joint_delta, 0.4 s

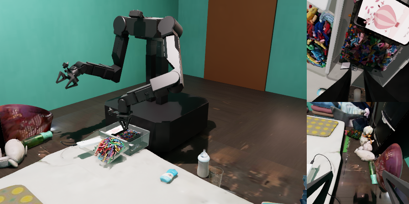R joints -9 11 -1 -102 -2 1 54, 605 -277 367, 84 -10 -54, -1 -99 16, 99. L joints 34 -28 -73 77 38 -15 -68, 466 136 146, 1 1 -100, -92 -39 -1, 24. Torso joints 273. Base. Camera 1583 1299 892, -72 -61 -34, -64 76 0

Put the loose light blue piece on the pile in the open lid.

L458499510524484571494501
